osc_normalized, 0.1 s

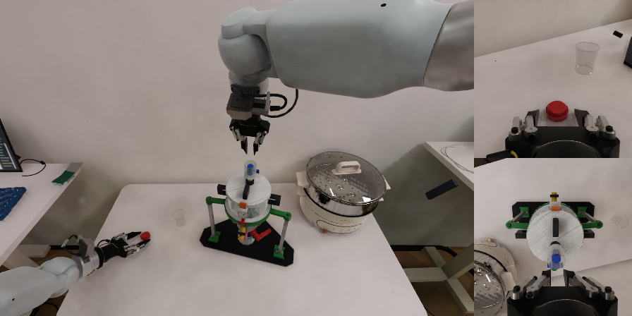R 572 -34 456, 26 -6 -96, 25 97 1, 20. L 578 387 10, 71 -49 -51, -57 -82 0, 57. Camera 100 -9 833, 76 2 -65, 2 -100 -1

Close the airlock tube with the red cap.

[0.000, 0.000, 0.000, 0.000, 0.000, 0.000, 0.55, 0.000, 0.000, 0.000, 0.000, 0.000, 0.000, -0.28]
